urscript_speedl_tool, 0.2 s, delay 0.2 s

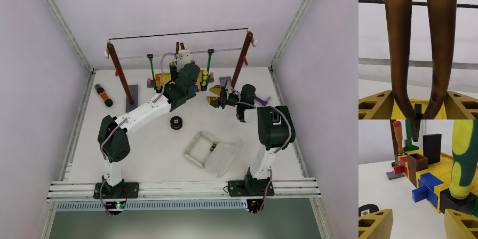R 141 788 592, -92 6 38, 38 2 92, 46. L 1 615 627, -11 17 98, 99 -5 12, 47. Camera 950, -1 87 50, 100 1 0

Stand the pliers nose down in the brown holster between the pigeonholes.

speedl(in_tool([0.000, 0.000, 0.000, 0.00, 0.00, 0.00]), a=5) # right
rq_move(128) # right
speedl(in_tool([0.005, 0.000, -0.002, 0.00, 0.00, 0.00]), a=5) # left
rq_move(246) # left
